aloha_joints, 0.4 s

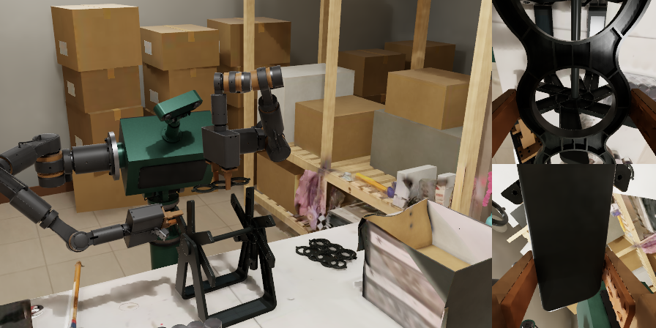R joints 40 57 135 99 41 52 -29, 531 -67 258, -17 98 0, -54 -9 -83, 34. L joints -105 111 74 -48 -10 -98 54, 598 49 377, 7 0 -100, 98 18 7, 59. Base. Head 19 44. Camera 1904 -375 932, -88 33 -34, 35 93 0
[-1.828, 1.932, 1.297, -0.833, -0.167, -1.708, 0.943, 0.82, 0.705, 0.996, 2.356, 1.727, 0.719, 0.910, -0.505, 0.47, 0.000, 0.000, 0.000, 0.336, 0.764]

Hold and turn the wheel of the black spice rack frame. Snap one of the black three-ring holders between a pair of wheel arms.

[-1.824, 1.937, 1.289, -0.874, -0.166, -1.660, 0.946, 0.25, 0.705, 0.996, 2.356, 1.727, 0.719, 0.910, -0.505, 0.36, 0.000, 0.000, 0.000, 0.335, 0.763]
